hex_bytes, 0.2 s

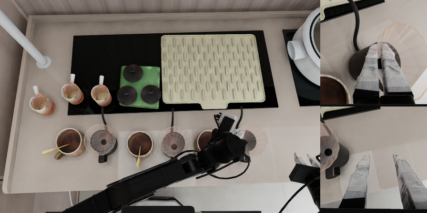R 407 661 62, 15 67 73, 98 0 -20, 34. L 262 732 146, 68 50 53, 73 -49 -48, 7. Camera 853, 1 95 30, 100 -1 0

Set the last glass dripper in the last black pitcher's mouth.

800800800800800800A7E7C57EE8287F67E07F3FFF
